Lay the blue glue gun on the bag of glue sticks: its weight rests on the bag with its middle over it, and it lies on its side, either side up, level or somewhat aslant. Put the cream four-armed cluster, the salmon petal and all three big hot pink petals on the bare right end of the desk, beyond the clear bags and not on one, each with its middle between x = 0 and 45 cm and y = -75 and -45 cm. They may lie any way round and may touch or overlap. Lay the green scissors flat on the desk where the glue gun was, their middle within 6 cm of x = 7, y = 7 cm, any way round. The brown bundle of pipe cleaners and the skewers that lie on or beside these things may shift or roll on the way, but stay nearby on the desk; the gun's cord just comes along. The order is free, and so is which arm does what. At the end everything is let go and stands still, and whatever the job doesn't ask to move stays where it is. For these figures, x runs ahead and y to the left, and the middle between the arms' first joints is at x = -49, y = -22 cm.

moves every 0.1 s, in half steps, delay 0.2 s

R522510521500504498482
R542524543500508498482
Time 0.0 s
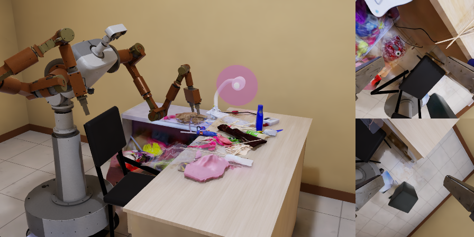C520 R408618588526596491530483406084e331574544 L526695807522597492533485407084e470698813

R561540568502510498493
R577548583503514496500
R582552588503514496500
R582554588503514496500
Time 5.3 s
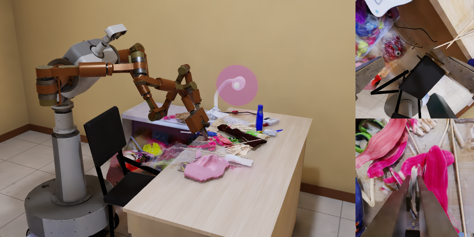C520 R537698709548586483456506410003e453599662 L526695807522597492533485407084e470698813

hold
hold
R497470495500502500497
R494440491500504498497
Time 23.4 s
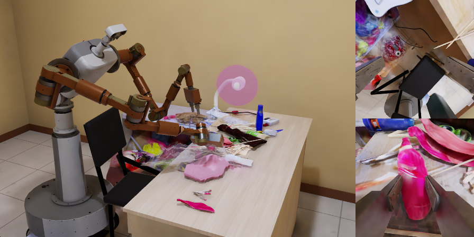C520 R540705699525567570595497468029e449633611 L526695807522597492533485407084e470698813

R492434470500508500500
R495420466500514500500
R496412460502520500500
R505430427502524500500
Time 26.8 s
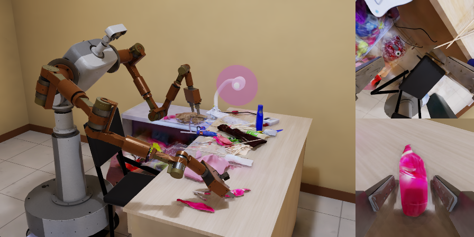C520 R551703583570568522526506404052e421621563 L526695807522597492533485407084e468698813

R479434485 L488490412512510470488
R470426477 L486488391514512462500
R459416463 L482486380516512461500
R451414453 L482484378517510459500
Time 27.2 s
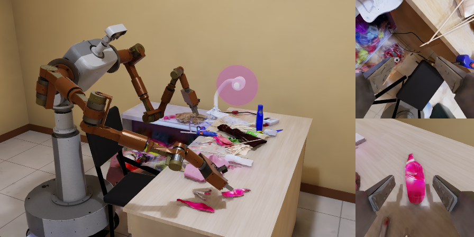C520 R546691582570568523526506404052e416613558 L524692791541591499525487404055e461700810

R447418448 L482484378517512459500
R447424448 L482486380516512461500
R460440459 L484486382516512461500
R472456468 L486484383516512461500
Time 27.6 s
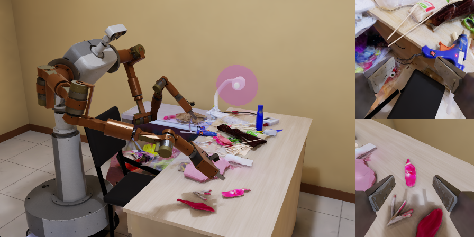C520 R537676573570568523526506404052e406604551 L522689768564576504516492402055e452702807

R485478485 L488488410513508468500e515490487
R495496495 L491490435509506477500e524490491
L496494469506504489500
L500498492
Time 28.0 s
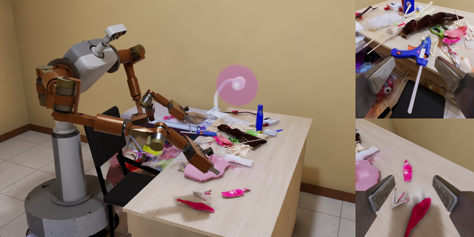C520 R532669568570568523526506403052e399600547 L518686745583556506507499400055e450701804

hold
hold
hold
hold
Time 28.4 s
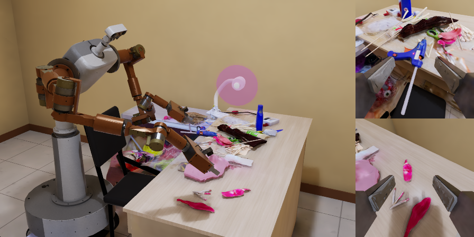C520 R532669568570568523526506403052e399600547 L518686744583555506507500400055e452700804

L513524497498496500500
L528546494498494500500
L530554494500494500500
L528550494500494500500
L523540497e518498514
L518532500e519498516
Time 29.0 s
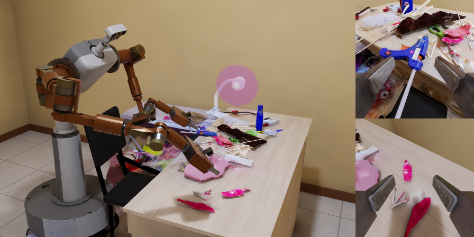C520 R532669568570568523526506403052e399600547 L523694743584554509511499401055e452701806

L514530501
L512530500
L508518502502500500460
L502506500500500500460
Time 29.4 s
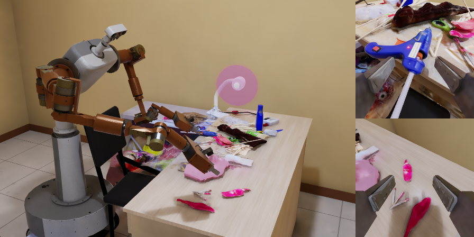C520 R532669568570568523526506403052e399600547 L527702742583554510512499401055e454701809

L500500500500500500474
L500500500500500500476
L500500500500500500476
L500500500500500500476
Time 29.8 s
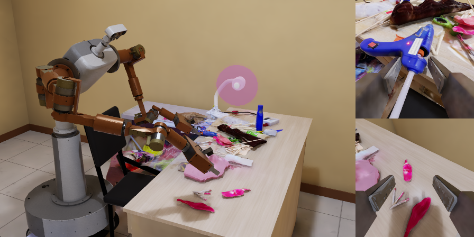C520 R532669568570568523526506403052e399600547 L528703742583554510512499401035e454701808

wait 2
L502472502500492500490
L501446504500486500490
L506432511500482498490
L510426519500478498490
L525446548500468498490
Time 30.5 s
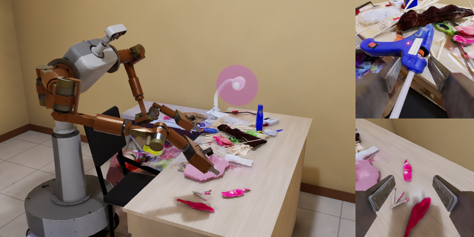C520 R532669568570568523526506403052e399600547 L528696744582555516519500402035e456699804

L538468571500462498490e549478490
L545488587503460496490e551484509
L552494593503460496490
L560500586501464496490
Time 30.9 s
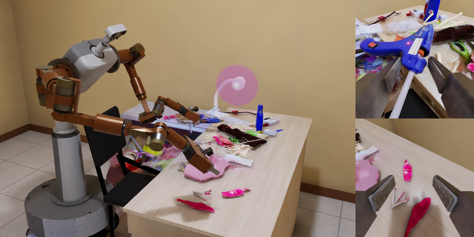C520 R532669568570568523526506403052e399600547 L535687757576553538545500411035e464694799

L567502579501466496490
L576504565500478498490
L583504552500488500490
L587506543500492500490
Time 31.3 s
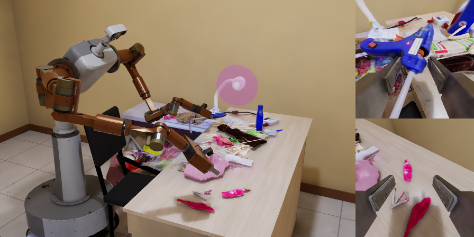C520 R532669568570568523526506403052e399600547 L548688774566552555564500423035e473691802

L590506537500492500490
L585506534500492500490
L581506531500492500490
L559512522
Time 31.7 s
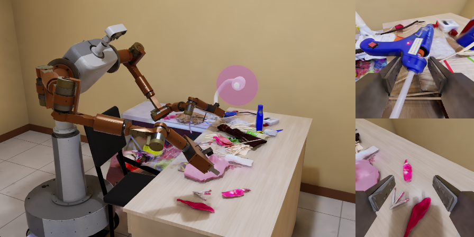C520 R532669568570568523526506403052e399600547 L564689781563552558568500427035e480688804

L538514516
L522520511
L517526508
L509514504500500500520
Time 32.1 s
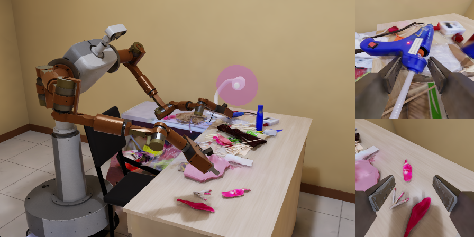C520 R532669568570568523526506403052e399600547 L575692786561552560570500429035e485685805

L504504503500500500520
L500500500500500498511
hold
hold
